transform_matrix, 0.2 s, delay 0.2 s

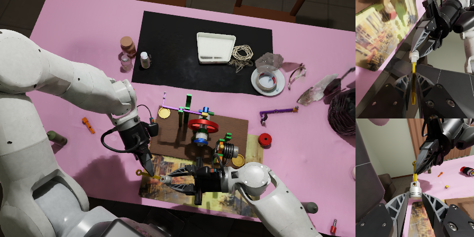R 196 42 169, -50 83 -26, 86 44 -25, 27. L 178 114 205, -47 -74 -48, -6 -52 85, 5. Camera 152 -5 960, 28 17 -95, 53 -85 0
right matrix: 0.087 0.863 -0.497 0.196 0.351 0.441 0.826 0.042 0.932 -0.247 -0.265 0.169; gripper: 0.027
left matrix: 0.879 -0.060 -0.473 0.178 -0.432 -0.518 -0.738 0.114 -0.200 0.854 -0.481 0.205; gripper: 0.005

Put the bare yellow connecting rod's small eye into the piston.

right matrix: 0.087 0.863 -0.497 0.196 0.351 0.441 0.826 0.042 0.932 -0.246 -0.265 0.169; gripper: 0.000
left matrix: 0.877 -0.063 -0.477 0.178 -0.437 -0.520 -0.734 0.114 -0.202 0.852 -0.484 0.205; gripper: 0.026
